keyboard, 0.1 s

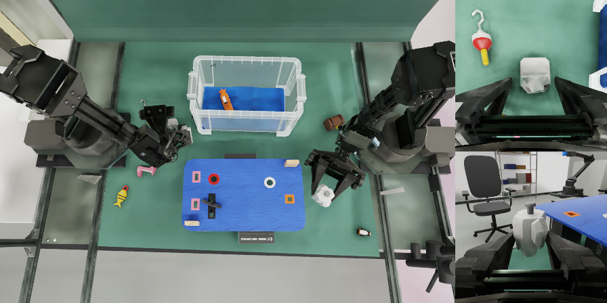R 237 743 113, -49 -10 -87, -87 0 49, 41. L -199 841 344, -8 71 70, 99 -1 12, 59. Camera 873, -1 95 30, 100 1 0

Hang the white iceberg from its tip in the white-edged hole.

R> x41 L> a1 f2 w2
